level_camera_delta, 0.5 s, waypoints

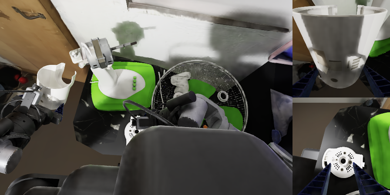R -25 820 66, -67 73 -14, -11 9 99, 51. L -362 713 168, 12 70 70, 89 23 -39, 100. Camera 930, 0 97 24, 100 0 0

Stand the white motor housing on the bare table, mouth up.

R500500500500500500501 L537511476527483481459
